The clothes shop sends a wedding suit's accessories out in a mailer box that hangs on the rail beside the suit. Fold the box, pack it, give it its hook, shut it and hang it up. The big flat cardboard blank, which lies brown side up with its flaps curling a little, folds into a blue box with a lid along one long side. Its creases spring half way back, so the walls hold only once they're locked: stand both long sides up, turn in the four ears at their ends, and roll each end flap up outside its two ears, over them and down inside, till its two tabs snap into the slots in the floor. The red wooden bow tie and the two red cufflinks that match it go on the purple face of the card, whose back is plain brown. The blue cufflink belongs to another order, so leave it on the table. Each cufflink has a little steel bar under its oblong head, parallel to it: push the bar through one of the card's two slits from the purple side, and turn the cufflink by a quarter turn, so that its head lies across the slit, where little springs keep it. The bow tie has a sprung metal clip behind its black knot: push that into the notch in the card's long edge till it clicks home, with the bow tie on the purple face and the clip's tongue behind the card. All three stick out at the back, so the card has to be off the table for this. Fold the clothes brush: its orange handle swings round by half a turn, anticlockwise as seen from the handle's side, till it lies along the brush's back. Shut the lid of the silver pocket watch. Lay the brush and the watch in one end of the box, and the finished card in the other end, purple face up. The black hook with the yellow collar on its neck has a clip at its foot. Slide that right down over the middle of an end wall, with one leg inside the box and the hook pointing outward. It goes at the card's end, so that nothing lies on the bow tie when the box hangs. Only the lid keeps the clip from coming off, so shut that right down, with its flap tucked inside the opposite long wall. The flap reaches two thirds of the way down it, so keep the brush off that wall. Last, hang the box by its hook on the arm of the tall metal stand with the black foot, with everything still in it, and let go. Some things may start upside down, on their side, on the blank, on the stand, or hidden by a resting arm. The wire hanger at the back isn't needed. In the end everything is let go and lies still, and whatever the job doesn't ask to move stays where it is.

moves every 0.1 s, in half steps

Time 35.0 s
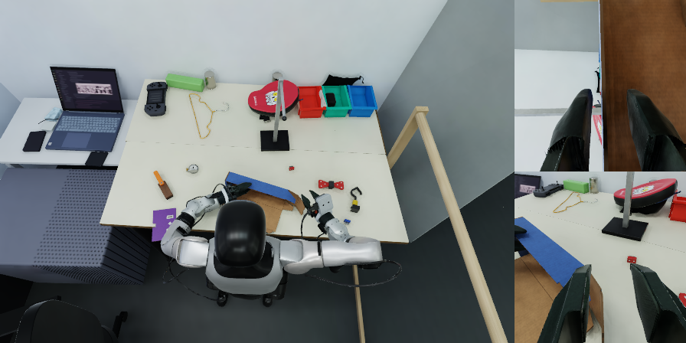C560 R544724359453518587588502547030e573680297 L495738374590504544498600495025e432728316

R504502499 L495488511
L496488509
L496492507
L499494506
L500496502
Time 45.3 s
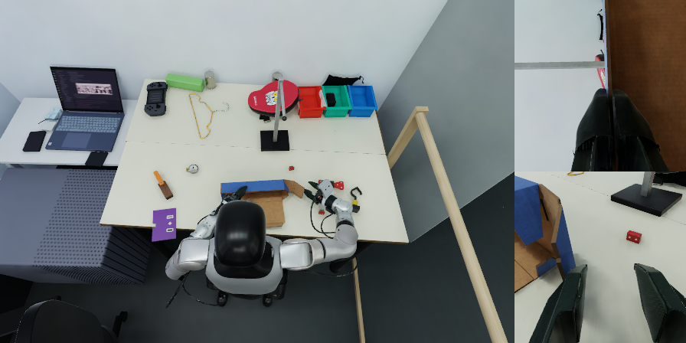C560 R548749378431526567570502571036e569712310 L491737371565502576500600498002e437735297

R448506440500484498500
R440504451500486500500
R434504458500486500500
R433504472498490500500
R437506481499492498500
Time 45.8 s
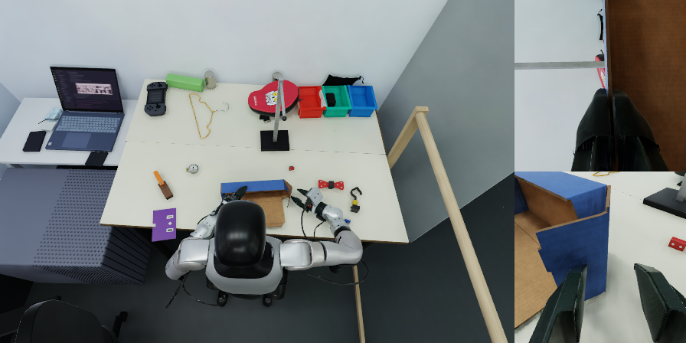C560 R536748370426525562565501576036e571709304 L491737371565502576500600498002e437735297

R456508487496494499500
R463508493
R464508498
R464508498
R469508501498504500500
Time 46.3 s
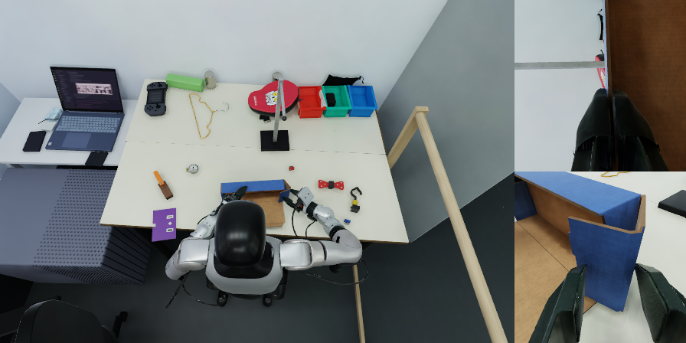C560 R529749370426526562564501577036e571709305 L491737371565502576500600498002e437735297

R475506502498506500500
R475506500498506500500
R474506498498504501500
R478504497
R480504499498512501500
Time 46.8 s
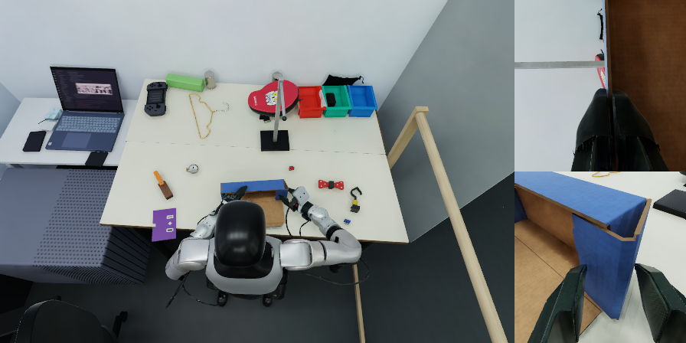C560 R526749372431526567570500572037e571710305 L491737371564502576500600498002e437735297

R481504504498524501500
R483504504498524501500e495514486
R486504499498512501500e496514489
R491502496 L503502497
R491502494 L503502497
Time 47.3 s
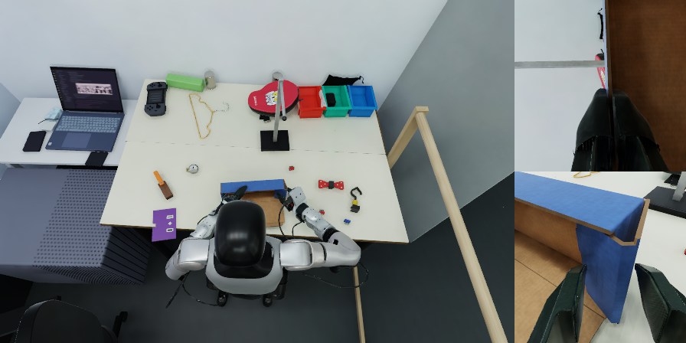C560 R525749373440527575578501562037e570711303 L491737371564502577500600498002e437735297

R489502493 L503502497
R489504493 L503502497
R491502494
R491502494 L503502497
R491502494 L503502497
R494502501498512501492 L503502497
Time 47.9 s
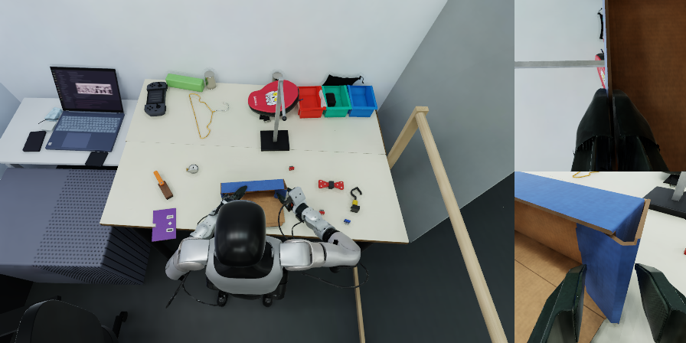C560 R525749373441527576579500561036e570712303 L491737372564502577500600498002e437735297

R494502507498528501492 L503502497
R493502511498536501494 L503502497
R495502513500536500500 L503502497
R496502509500526500500 L505502497
R499502504500514498500 L505502495
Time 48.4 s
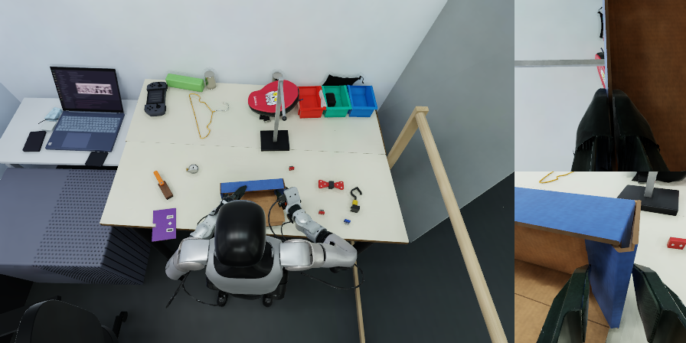C560 R524749376460527588591501542030e568715303 L491737372564502577500600498002e437735297

L505502495
L505502495
L505502495
L505502495
L505502495
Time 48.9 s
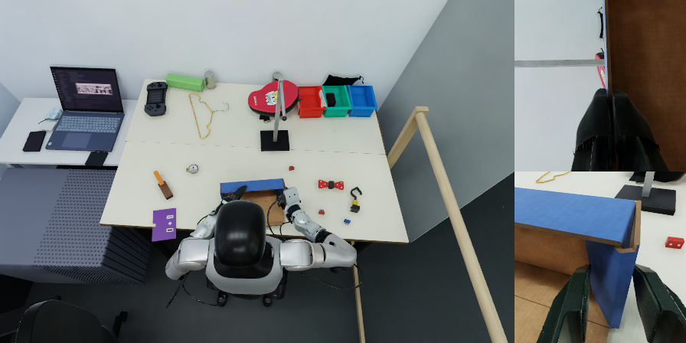C560 R524749376461527588592501540030e568715303 L491737372564502577500600498002e437735297

L505502495
L505502495
R502502500498508500470 L505502495
R506502501500518500470 L505502495
R500500500500520502484 L503502497
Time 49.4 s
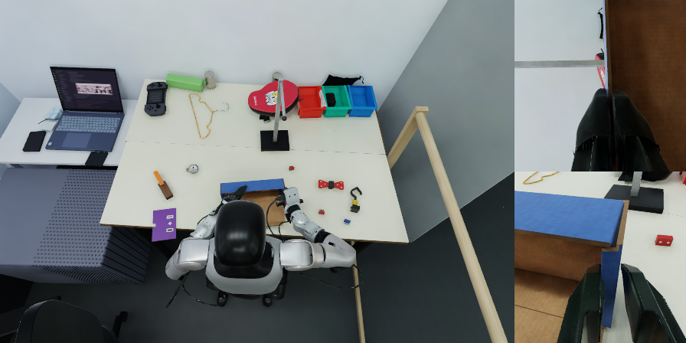C560 R526749376469527591595500532014e568716303 L491737372564502577500600498002e437735297

R500500498500520500486 L503502497
R500502498498520500487 L503502497
R500500498500522500488 L503502497
R500500498500522500489 L503502497
R500500500500522500490 L503502497
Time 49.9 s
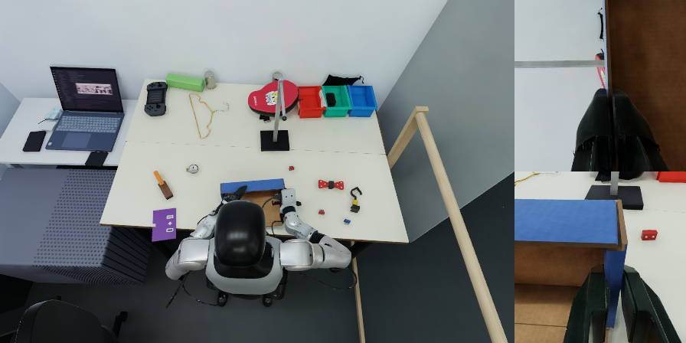C560 R526749376485527595599501515010e565720303 L491737372564502577500600498002e437735297

R498500500500522500491 L503502497
R498500500500524500492 L503502497
R498500500500516498493 L503502497
R498500500500506500493 L503502497
R496500499 L503502497
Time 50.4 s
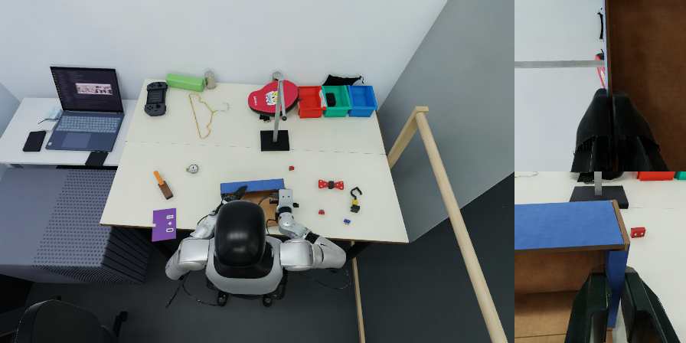C560 R526749377496527596600500504009e562723304 L491737372564502577500600498002e436735297

R494500499 L503502497
R496500499 L503502497
R496500499 L503502497
R496500499 L503502497
R496500499 L503502497
R498500500500500500514 L503502497
R500500500500500500514 L503502497
R500500500500500500511 L503502497
L503502497
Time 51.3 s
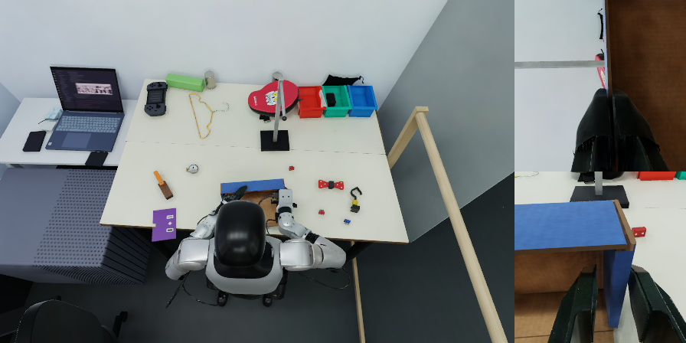C560 R526749376496527596600500504022e563723303 L491737371564502577500600498002e436735297

R503492472 L503502497
R504486441 L503502497
R502484439 L503502497
R493490445496484499500 L503502497
R486498445490472498500 L503502497
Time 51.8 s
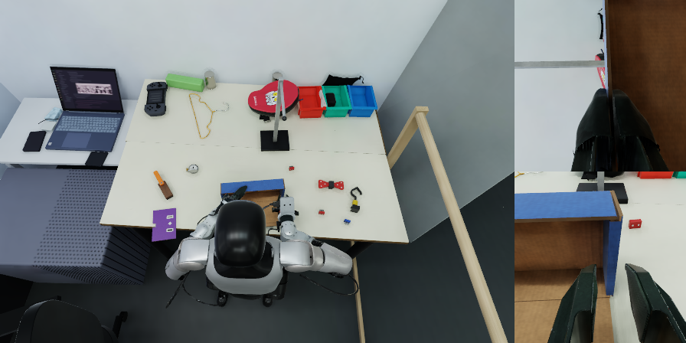C560 R527748366493529596600499508022e566719298 L491737371564502577500600498002e436735297

R482510446485464494500 L503502497
R476516455484462498500 L503502497
R481522460482462498500 L503502497
R481526460480464497500 L503502497
R482526463481464495500 L503502497
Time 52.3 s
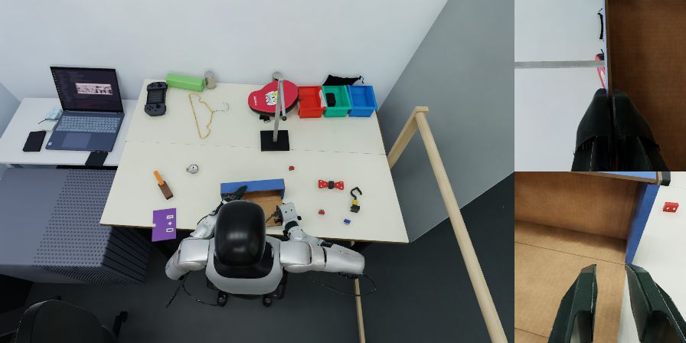C560 R523751358468539586593497536022e572709296 L491737371564502577500600498002e436735298

R482526463479464495500 L503502497
R484526463479462495500 L503502497
R486528464479462493500 L503502497
R491526461482462496500 L501494506484502498498
R498528456485464494500 L501486515467504498498
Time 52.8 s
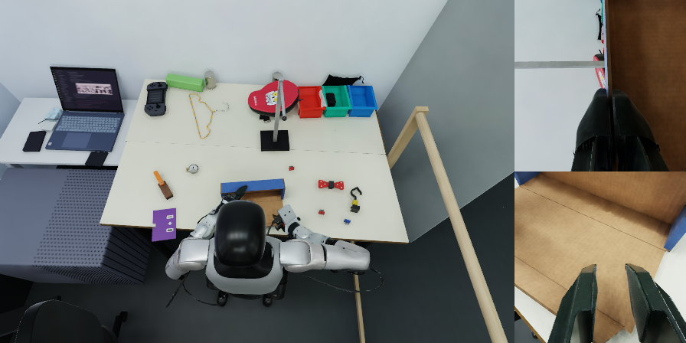C560 R519755350447551568578499562022e574703298 L491737372565505576500600493002e436735299

R505512462491470496500 L502486517457504498498
R505498468494474499500 L500490516457504498498
R506490473496478499500 L498494518458502496498
R508490475498480500500 L500496518458502496498
R507488477498480500500 L500498518457502498498
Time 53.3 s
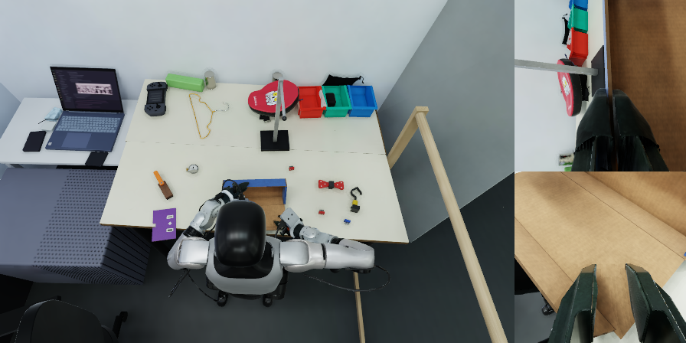C560 R519753345435553555565500576022e575696297 L493737375569529566500592460002e437734307

R507488479498480500500 L499500520459502499498
R509490480498480500500 L499504522459500499498
R510490482499480498500 L499506522459500499498
R512490484499480498500 L499508520459500499498
R512490484499480498500 L499510520457498498498
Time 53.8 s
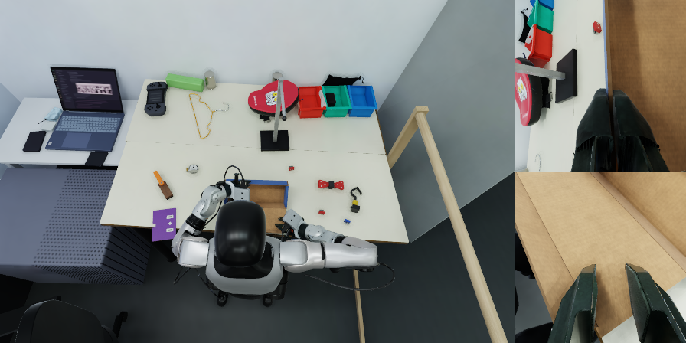C560 R520750341426553543551501586022e575691298 L495739378572548550497574433002e439732317

R511490486498482500500 L499512520457498498498
R511492488499482498500 L499514520459498499498
R513494489500482498500 L502516519459498499498
R513494489500480498500 L504516519461498499498
R515496489499480498500 L505518515459498500498
